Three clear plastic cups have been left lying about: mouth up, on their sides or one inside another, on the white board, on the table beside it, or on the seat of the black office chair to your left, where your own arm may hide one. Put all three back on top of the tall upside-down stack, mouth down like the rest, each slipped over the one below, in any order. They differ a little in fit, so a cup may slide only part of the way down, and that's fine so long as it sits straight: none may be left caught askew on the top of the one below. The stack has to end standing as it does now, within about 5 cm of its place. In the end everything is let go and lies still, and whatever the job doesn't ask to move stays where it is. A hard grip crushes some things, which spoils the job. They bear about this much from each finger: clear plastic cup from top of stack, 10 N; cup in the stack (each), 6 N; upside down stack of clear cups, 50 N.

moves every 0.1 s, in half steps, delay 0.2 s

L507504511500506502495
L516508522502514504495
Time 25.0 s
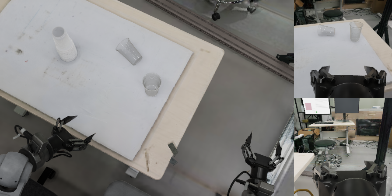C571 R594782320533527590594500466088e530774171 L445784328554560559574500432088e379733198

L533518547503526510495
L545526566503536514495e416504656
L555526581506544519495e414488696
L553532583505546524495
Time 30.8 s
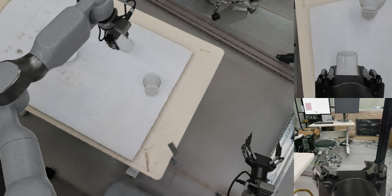C571 R594782320533527590594500466088e530774171 L473790407519598508444518419050e406707327

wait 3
L494488501499494492500
L484478502496488484500
L456456507495478470500
L445442510493472456500
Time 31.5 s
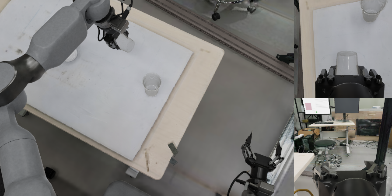C571 R594782320533527590594500466088e530774171 L473788406524597508447520417050e403707326

L425432512493468452500
L422430508491468453500
L420428507491468453500
L416430509493466454500
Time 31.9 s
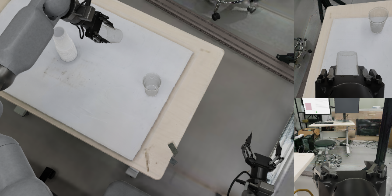C571 R594782320533527590594500466088e530774171 L463775408552585510472528408050e388707317

L411436510493466456500
L412440505493470454500
L408448508493470454500
L398456509493466456500
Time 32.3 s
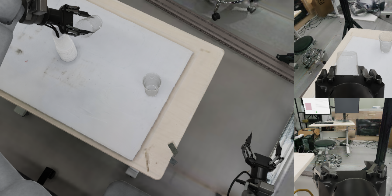C571 R594782320533527590594500466088e530774171 L449759409576562521504527404050e374704305

L398468507493466454500
L400482503493466454500
L419512499492468461500
L437536495490472465500
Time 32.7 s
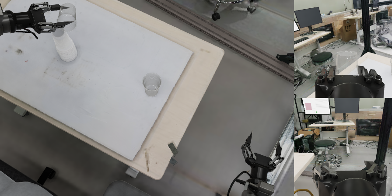C571 R594782320533527590594500466088e530774171 L431746412587531538535516408050e366700295

L469546489492484479500
L485548490493494493500
L498522496
L498512498
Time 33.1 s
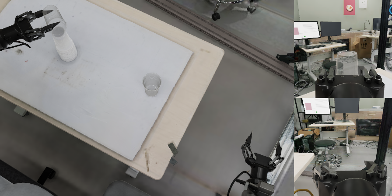C571 R594782320533527590594500466088e530774171 L420750412584514552552502415050e363698292

hold
hold
hold
hold
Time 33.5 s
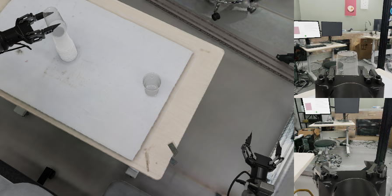C571 R594782320533527590594500466088e530774171 L420752412584514552553501415050e364699292

L500508498
L500516496
L500536496
L498552496
L498560498
L496560500
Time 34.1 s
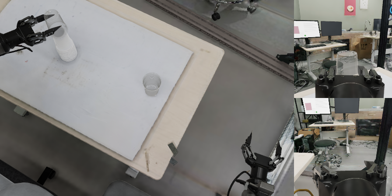C571 R594782320533527590594500466088e530774171 L420756411584513552552501415050e365701293

L496558500
L496556500
L496550500
L496544500
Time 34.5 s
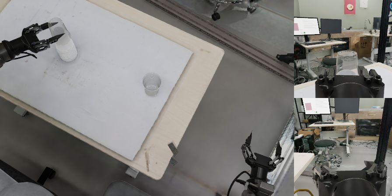C571 R594782320533527590594500466088e530774171 L420768411585513552552501415050e368709296

L496532500
L496522500e506526495
L496510500500498500524e501518492
L496500502500498498524
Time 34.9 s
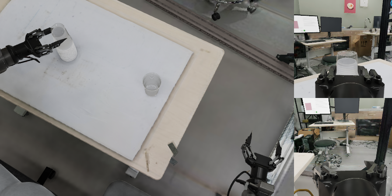C571 R594782320533527590594500466088e530774171 L420776411584514552552501415050e370715297

L500500500500500500516
L500500500
hold
hold
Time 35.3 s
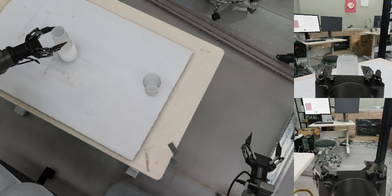C571 R594782320533527590594500466088e530774171 L420777411584514552553501415073e370717297

L489492495
L479484488
L463460474507502507500
L458444462511506513500
L499438452518516514515
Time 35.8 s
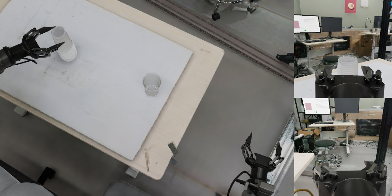C571 R594782320533527590594500466088e530774171 L417774409584514552552502415073e369714295

L550442440522526514515
L595472433513528507510
L612498434506526499500
L624520432499522494500
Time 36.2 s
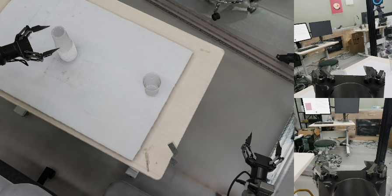C571 R594782320533527590594500466088e530774171 L420763399589516543540518410086e364702291

L622528439497518490500
L622538437495514488500e503552494
L618546441495510487500e507566489
L612548442492504483500
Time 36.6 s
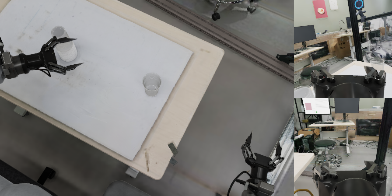C571 R594782320533527590594500466088e530774171 L443767387594513530528518406087e364704291

L613550444490502483500
L612552440490502485500
L608552442491500487500e522588476
L593544448489500489500e521586468
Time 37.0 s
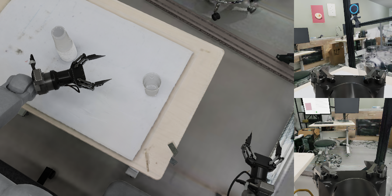C571 R594782320533527590594500466088e530774171 L466778376596504528527510404087e366717290

L576530460491496487500
L552518474495496492500
L536514478
L515508490e506526483
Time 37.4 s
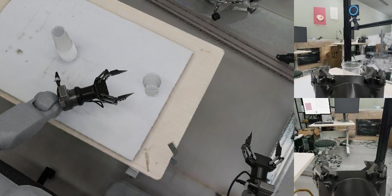C571 R594782320533527590594500466088e530774171 L484786367596499529529502404087e370731286

L508502495e504520483
hold
hold
hold
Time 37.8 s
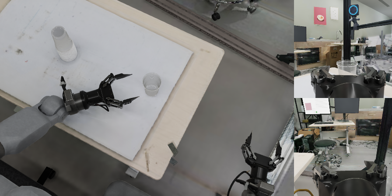C571 R594782320533527590594500466088e530774171 L487788365596499529529501404087e372735283

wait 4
L517500504
L533500511
L552496517e530544499
L560498520500500498500e538552498
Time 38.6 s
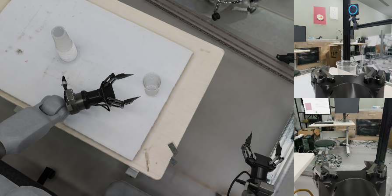C571 R594782320533527590594500466088e530774171 L489788365596499529529501404087e373737284

L553492523500498496495
L545494521500498498495
L530498515500498500495
L519500508500500500495
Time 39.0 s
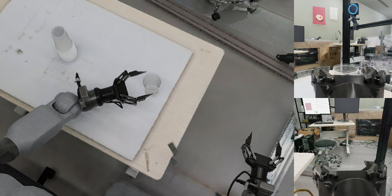C571 R594782320533527590594500466088e530774171 L500787368596498528528501404085e379744284

L509502505500500500495e512514495
L502502504500500500495e507514493
L498500504500498498495
L496502504500498500495
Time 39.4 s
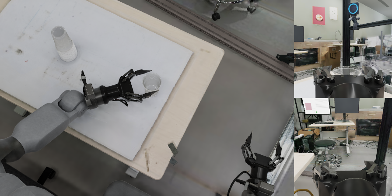C571 R594782320533527590594500466088e530774171 L504787369596498528528501404079e381747285

L498502500500500500495
L498502502500500500495
L498502502500500500495
L500500502500500500495
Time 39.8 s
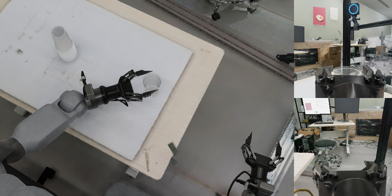C571 R594782320533527590594500466088e530774171 L504787370596498529529501404073e382748284

L502498500500500500495
L502500500500500500495
L500500500500500500495
L500500500500500500495
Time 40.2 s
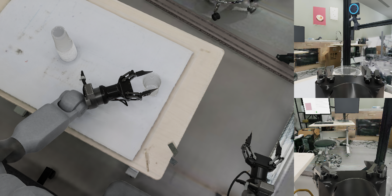C571 R594782320533527590594500466088e530774171 L504787370596498529529501404066e382748284

L500500500500500500495
L500500500500500500495
L500500500500500500495
L500480500500500500495
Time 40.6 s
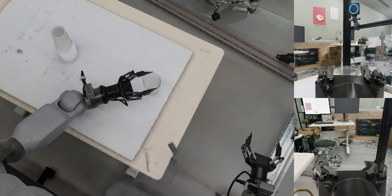C571 R594782320533527590594500466088e530774171 L504787370596498529529501404062e382747284

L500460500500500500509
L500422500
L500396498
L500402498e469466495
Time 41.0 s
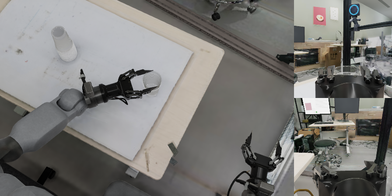C571 R594782320533527590594500466088e530774171 L504782370596498529529500404062e379745284

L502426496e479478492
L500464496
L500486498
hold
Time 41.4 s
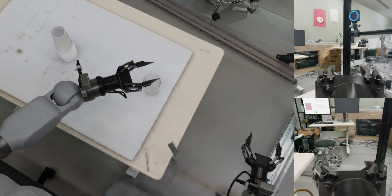C571 R594782320533527590594500466088e530774171 L504766370596498529529500404062e374739284

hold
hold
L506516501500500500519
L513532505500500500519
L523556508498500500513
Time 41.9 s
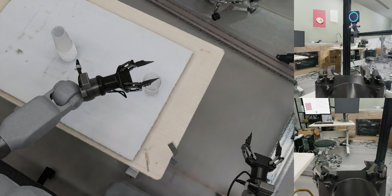C571 R594782320533527590594500466088e530774171 L504765370596498529529501404064e374739284

L529568511
L523568508
L511564507
L503554506
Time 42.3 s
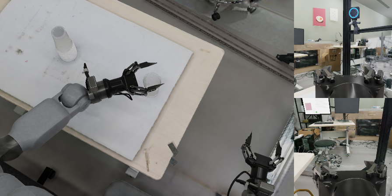C571 R594782320533527590594500466088e530774171 L509776371596498529529500404080e380746285

L500544502
L500528502
L500518500e509514491
L500508500500500502495e505510491
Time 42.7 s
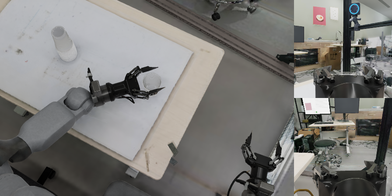C571 R594782320533527590594500466088e530774171 L510786372596498529529500404080e385751284

L498504502500498502495
L500500502502500500495
L502498500500500500495
L500500500500500500495
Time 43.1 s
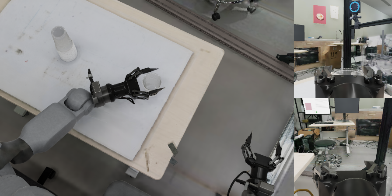C571 R594782320533527590594500466088e530774171 L510787372596499529529501404076e386752284

L500498500500500500495
L498500500500500500495
L498500500500500500495
L500500500500500500495
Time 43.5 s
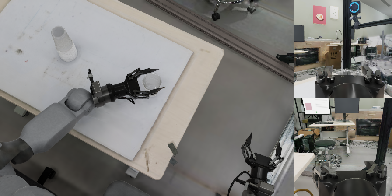C571 R594782320533527590594500466088e530774171 L510787372596499529529500404070e386752284

L500500500500500500495
L500500500500500500495
L500502500500500500495
L500502500500500500495
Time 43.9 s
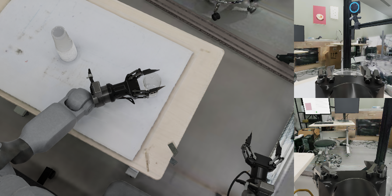C571 R594782320533527590594500466088e530774171 L510787372596499529529501404064e386752283

L500500500500500500495
L500500500500500500509
hold
hold
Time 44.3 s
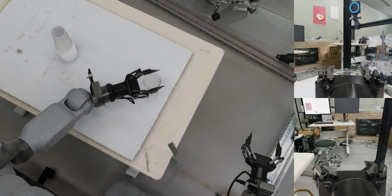C571 R594782320533527590594500466088e530774171 L510787372596499529529501404063e386752283

hold
L500492500
L500482500
L500456500
L500438500
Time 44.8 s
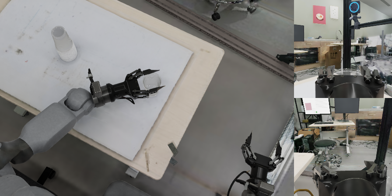C571 R594782320533527590594500466088e530774171 L510787372596499529529500404063e386752284

L502418500
L502410498
L502422498
L502442498e487490495
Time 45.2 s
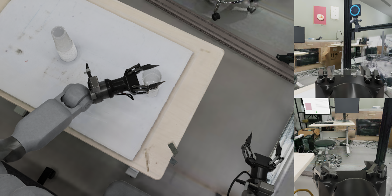C571 R594782320533527590594500466088e530774171 L509775372596499529529500404063e381747284

L502470498e497500494
L502486498
L504498496
hold
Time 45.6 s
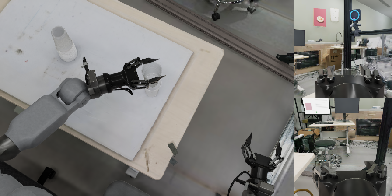C571 R594782320533527590594500466088e530774171 L509765372596499529529501404063e378744284

hold
hold
hold
hold
hold
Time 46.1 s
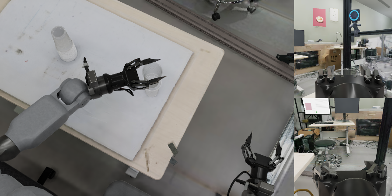C571 R594782320533527590594500466088e530774171 L510765372596499529529501404063e378744284

hold
L498484502506500503500
L496470504513498507500
L483452514534496516500
L476448519551494527500
L461452530560490534500
L455464531560488536500
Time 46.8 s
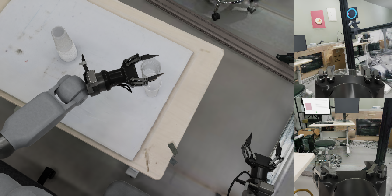C571 R594782320533527590594500466088e530774171 L508759374595503532531520407063e375739284

L448476536558488536500e467452491
L444484538558488538500e473458489
L438490543556486538500
L436492543556488538500
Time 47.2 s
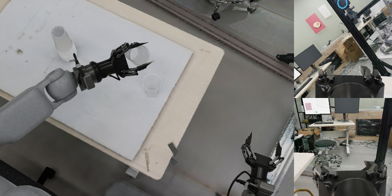C571 R594782320533527590594500466088e530774171 L498753382589511544526566430063e368728285

L434496541554490538500
L432500543554490538500
L430500544555490540500
L426502544553490541500
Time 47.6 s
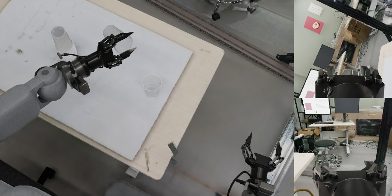C571 R594782320533527590594500466088e530774171 L484751391581513557508594467063e363718284

L424500544553492541500e490466497
L422502543553492541500e492472497
L418500543553494543500
L418500541551496545500
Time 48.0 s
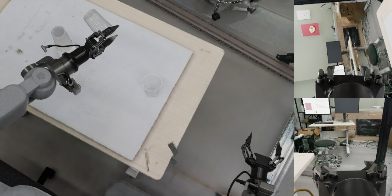C571 R594782320533527590594500466088e530774171 L470750400574510567480598507063e361710283

L414500541551496545500
L411502536551496545500
L409502534551496547500
L409500534551498549500e500484502
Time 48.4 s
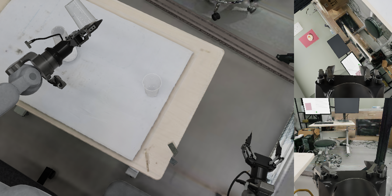C571 R594782320533527590594500466088e530774171 L454748407570505572451576543063e360703284

L409498532549498549500
L405494532547498547500
L418494525539500544500
L426496522532498539500
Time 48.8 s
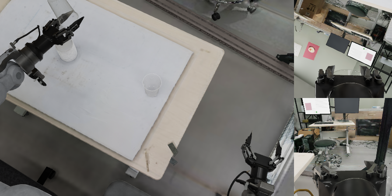C571 R594782320533527590594500466088e530774171 L437747413568500573431533564063e360699285

L449496515523500526500e498500498
L465502510514498517500e497512492
L481496508507498507500
L488496505
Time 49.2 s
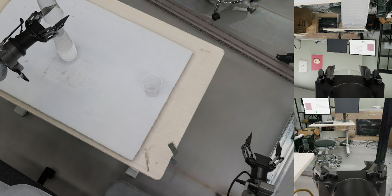C571 R594782320533527590594500466088e530774171 L426746416569501573427502569063e360697286

L494500503
L496500502
L496498502
L496498502
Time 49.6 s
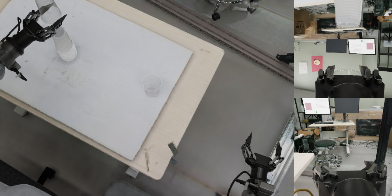C571 R594782320533527590594500466088e530774171 L424746416568501573427499568063e360698285

L496500502
hold
hold
hold
hold
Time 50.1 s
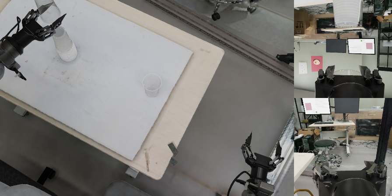C571 R594782320533527590594500466088e530774171 L424745417568501573427499568063e360699285

L500514500
L500526500
L498548500
L500564500
L498574500e518598484
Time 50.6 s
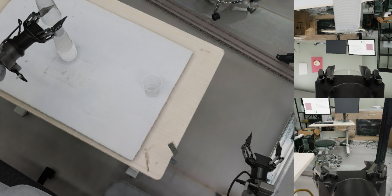C571 R594782320533527590594500466088e530774171 L424750416568502573427499569063e360705284

L498572502e525592487
L494562505
L496558504
L496556504
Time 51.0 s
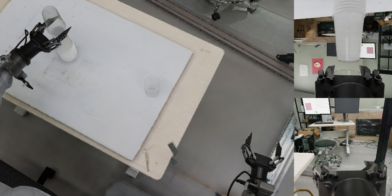C571 R594782320533527590594500466088e530774171 L424765416569502573427499569063e364722281

L498556504
L498552502e532556499
L498552502e534556496
L494542505
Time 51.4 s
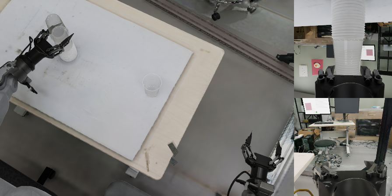C571 R594782320533527590594500466088e530774171 L424777416569502573427499569063e369732282

L495536507
L496528504
L498520502
L498508502500500500524
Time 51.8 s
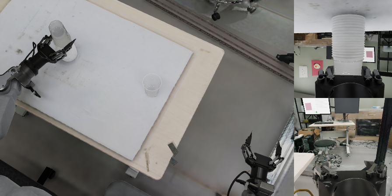C571 R594782320533527590594500466088e530774171 L424786416568501573427499568063e375741282

L500502500500500500524e509518493
L502500500500500500516e509516491
L498494502
L502496502
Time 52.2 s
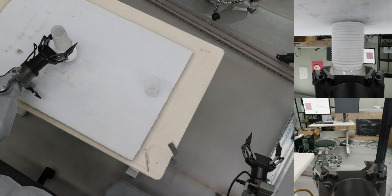C571 R594782320533527590594500466088e530774171 L424789416568502573427499568084e377743283

hold
hold
hold
L491492491
